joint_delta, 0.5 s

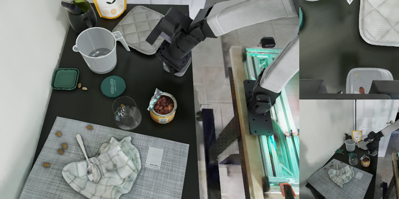R joints -24 91 48 -23 1 2, 274 -121 34, 36 -17 -92, -43 -90 0, 24. Camera 325 349 703, 4 -46 -89, -100 -8 0

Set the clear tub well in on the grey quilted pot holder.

R500516492524501506499
